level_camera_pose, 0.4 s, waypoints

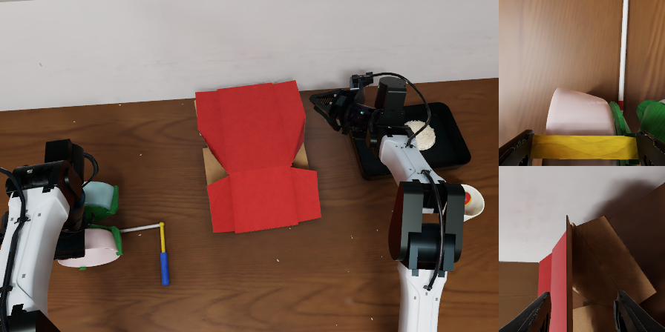R 155 786 588, -78 28 55, 35 94 2, 40. L -366 749 238, -39 92 -6, -21 -2 98, 61. Camera 896, -1 88 47, 100 1 0
R539697397422528555535594502040 L409687310461592494479498598061

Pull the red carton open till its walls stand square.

R535695399420525555534594506040 L406686309453588490482501598048
